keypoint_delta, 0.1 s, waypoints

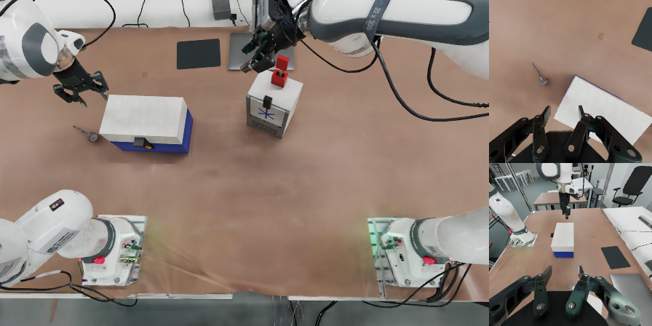R -10 542 478, -71 70 0, 3 3 100, 58. L -516 694 453, -5 100 -7, 89 8 44, 61. Camera 933, -2 95 31, 100 2 0

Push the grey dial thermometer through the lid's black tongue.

R500500500500501504500501495 L476504527505501500500500491
